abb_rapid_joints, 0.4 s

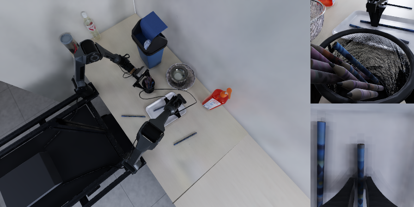R joints 25 124 -86 1 55 18, 399 -183 16, -1 0 -100, -5 -100 0, 15. L joints -5 122 -57 81 -60 -29, 373 64 67, 23 -88 -41, -97 -26 0, 86. Camera 191 -265 911, 16 21 -97, 79 -61 0
T_ROB_R: MoveAbsJ [24.6,124.4,-86.3,1.2,55.4,17.6], vmax, fine, tool0;
T_ROB_R: g_MoveTo 14.9;
T_ROB_L: MoveAbsJ [-4.8,122.5,-56.6,81.2,-59.5,-28.5], vmax, fine, tool0;
T_ROB_L: g_MoveTo 85.8;

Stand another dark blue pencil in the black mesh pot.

T_ROB_R: MoveAbsJ [24.7,124.2,-85.5,1.2,54.4,17.7], vmax, fine, tool0;
T_ROB_R: g_MoveTo 0.0;
T_ROB_L: g_MoveTo 69.7;
